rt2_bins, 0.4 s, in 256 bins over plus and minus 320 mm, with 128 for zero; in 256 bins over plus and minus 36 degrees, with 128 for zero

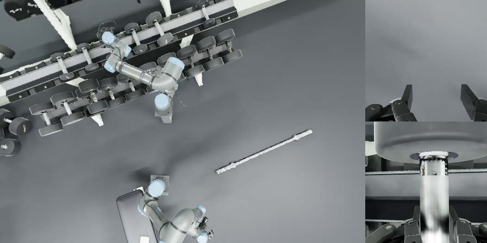R 414 -742 882, 33 -39 -86, -88 -45 -13, 34. L -388 653 381, -10 -14 -98, 58 80 -17, 62. Camera -195 158 2266, 1 -21 -98, -100 -3 0

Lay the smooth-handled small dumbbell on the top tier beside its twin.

0 131 123 119 128 128 128 255 128 128 128 128 128 128 75
